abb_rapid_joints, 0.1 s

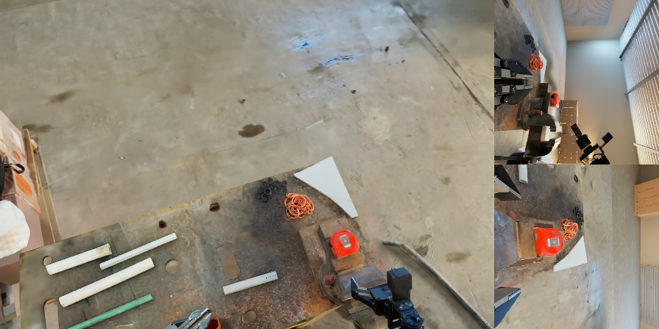R joints 22 -8 -25 -152 14 72 50, 355 -338 245, 79 19 -58, 24 -97 0, 107. L joints 49 12 0 -119 10 -24 -43, 245 104 203, 67 -74 6, -75 -67 0, 9. Camera 80 -5 1337, 49 1 -87, 2 -100 0
T_ROB_R: MoveAbsJ [21.9,-8.4,-24.7,-152.5,14.1,71.9,50.2], vmax, fine, tool0;
T_ROB_R: g_MoveTo 106.6;
T_ROB_L: MoveAbsJ [49.3,11.9,-0.1,-119.2,9.8,-23.8,-42.8], vmax, fine, tool0;
T_ROB_L: g_MoveTo 8.9;

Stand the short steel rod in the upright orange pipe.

T_ROB_L: MoveAbsJ [48.4,11.7,-0.4,-116.5,9.9,-25.6,-43.3], vmax, fine, tool0;
T_ROB_L: g_MoveTo 0.0;
